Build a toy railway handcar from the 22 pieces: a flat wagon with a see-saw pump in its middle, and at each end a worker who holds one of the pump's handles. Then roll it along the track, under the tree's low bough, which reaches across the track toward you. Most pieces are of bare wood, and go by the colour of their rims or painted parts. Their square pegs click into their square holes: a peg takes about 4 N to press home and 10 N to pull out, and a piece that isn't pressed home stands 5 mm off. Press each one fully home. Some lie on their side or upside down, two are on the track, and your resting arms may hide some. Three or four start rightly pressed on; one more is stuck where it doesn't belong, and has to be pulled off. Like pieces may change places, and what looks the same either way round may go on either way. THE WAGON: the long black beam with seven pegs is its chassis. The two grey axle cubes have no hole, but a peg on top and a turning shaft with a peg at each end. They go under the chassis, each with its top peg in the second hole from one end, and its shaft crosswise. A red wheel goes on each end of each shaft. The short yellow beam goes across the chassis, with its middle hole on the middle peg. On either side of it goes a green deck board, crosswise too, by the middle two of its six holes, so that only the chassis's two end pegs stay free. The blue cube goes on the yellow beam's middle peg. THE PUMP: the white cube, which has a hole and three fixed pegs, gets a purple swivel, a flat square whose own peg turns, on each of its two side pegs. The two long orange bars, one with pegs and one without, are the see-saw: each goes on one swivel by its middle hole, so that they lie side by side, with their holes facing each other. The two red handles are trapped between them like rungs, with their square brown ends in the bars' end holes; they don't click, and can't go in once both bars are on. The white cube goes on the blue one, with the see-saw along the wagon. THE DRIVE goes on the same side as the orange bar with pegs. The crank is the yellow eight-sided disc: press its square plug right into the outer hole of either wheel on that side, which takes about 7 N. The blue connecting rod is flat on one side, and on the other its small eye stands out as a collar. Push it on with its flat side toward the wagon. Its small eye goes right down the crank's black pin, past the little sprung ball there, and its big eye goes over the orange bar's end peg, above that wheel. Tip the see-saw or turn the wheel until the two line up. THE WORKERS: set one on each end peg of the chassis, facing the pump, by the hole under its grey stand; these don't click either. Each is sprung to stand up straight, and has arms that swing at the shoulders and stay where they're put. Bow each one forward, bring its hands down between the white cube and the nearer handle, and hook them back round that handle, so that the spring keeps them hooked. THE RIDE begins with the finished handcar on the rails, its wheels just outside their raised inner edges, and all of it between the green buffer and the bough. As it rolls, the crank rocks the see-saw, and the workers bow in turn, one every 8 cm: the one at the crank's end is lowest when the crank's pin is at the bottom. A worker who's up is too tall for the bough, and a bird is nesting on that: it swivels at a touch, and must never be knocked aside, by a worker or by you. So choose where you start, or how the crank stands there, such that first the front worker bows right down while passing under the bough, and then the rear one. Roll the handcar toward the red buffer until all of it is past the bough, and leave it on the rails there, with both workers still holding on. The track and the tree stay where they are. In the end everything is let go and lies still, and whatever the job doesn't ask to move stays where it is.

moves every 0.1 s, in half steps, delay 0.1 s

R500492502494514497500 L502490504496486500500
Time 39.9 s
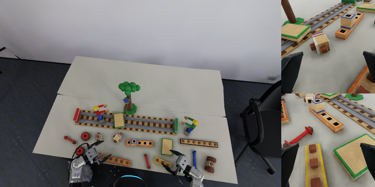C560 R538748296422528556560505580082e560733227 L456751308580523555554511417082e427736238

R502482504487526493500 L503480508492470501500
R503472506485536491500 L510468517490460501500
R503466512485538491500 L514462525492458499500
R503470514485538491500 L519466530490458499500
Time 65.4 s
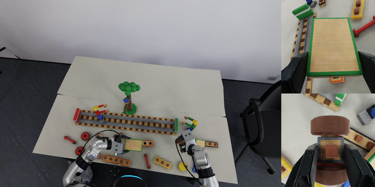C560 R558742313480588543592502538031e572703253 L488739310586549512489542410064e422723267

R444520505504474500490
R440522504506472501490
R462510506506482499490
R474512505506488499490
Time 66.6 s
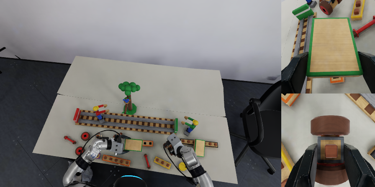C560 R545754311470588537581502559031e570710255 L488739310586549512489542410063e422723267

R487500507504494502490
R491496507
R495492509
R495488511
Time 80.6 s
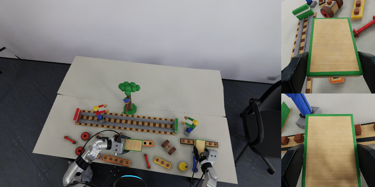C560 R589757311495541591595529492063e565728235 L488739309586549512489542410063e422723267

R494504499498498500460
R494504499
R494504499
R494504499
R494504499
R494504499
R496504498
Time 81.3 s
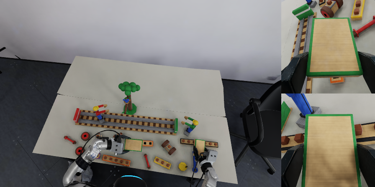C560 R588757311495541591596529493063e565728235 L488739309586549512489542410063e422723267

R498504498
R498504498
R498504498
R498504498
R498504500
R498504500
R498504498
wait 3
R498492498
R498478498
R502466500494500497490
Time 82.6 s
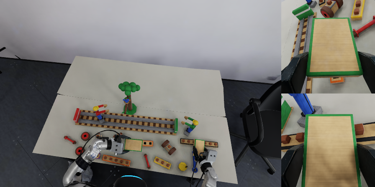C560 R588757311494542590596528493063e566728235 L488739309586549512489542410063e422723267

R509452505493502493490
R511460511485502485490
R513478511478502482490
R515494511474502480490
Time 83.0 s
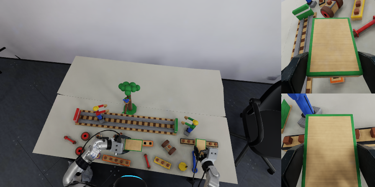C560 R589753311498553585598520490063e568723235 L488739309586549512489542410063e422723267

R513502511474502480490
R513504507480502484490
R515506505478504482490
R517506504476504480490
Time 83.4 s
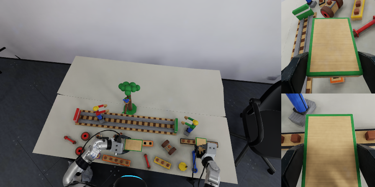C560 R590753313502563578599511488063e570719238 L488739309586549512489542410063e422723267

R515502505480502484490
R510500501491502491490
R510498499
R508490503
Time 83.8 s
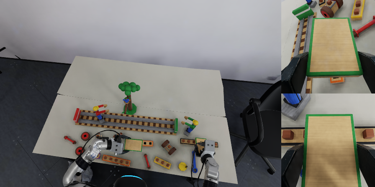C560 R591755313507571570599503487063e571718241 L488739309586549512489542410063e422723267

R507490505
R507488505
R507488505
R507488505
R507488507
R507488505
R507488505
R507488505
R507488507
R507488505
R507490505
R507490505
R507490505
R507490505
R507490505
R507490505
R507490505
R505490506
R505490506
R504492504
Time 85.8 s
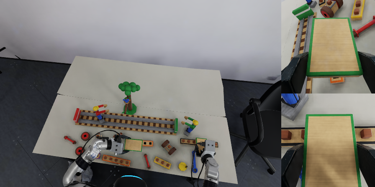C560 R591755313508570571599502487063e571717242 L488739309586549512489542410063e422723267

R504492504
R521486512
R536482521504500498490
R544486520
R535498509
R528506503500500496490
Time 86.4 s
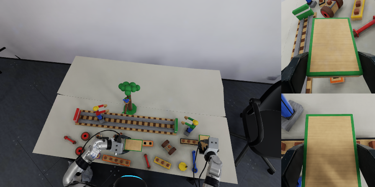C560 R596752317508568572599502487063e571716246 L488739309586549512489542410063e422723267

R525508506
R521506508
R515510507
R515512505
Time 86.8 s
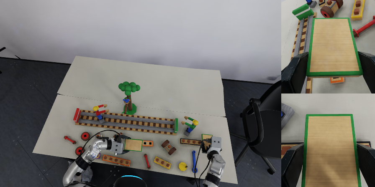C560 R600753318509568573599500487063e570716249 L488739309586549512489542410063e422723267

R515512507
R515512507
R510512501
R504508500
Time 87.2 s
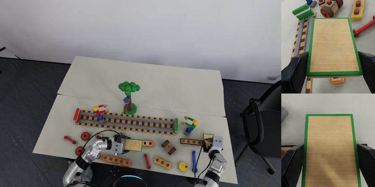C560 R603754319510568573599501486063e569716253 L488739309586549512489542410063e422723267

R498504500
R496500502
R496500504
R496500504
R496500502
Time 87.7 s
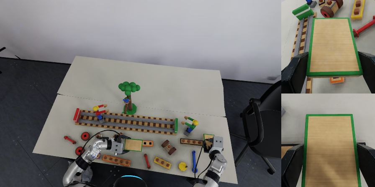C560 R603755319510568572599500486063e569716254 L488739309586549512489542410063e422722267

R496502502
R494500503
R496500502
R496500504
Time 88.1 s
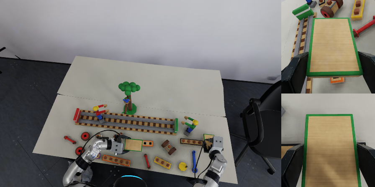C560 R603755319510568572599500487063e569716254 L488739309586549512489542410063e422722267

R498500504
hold
R496500502
R496500502
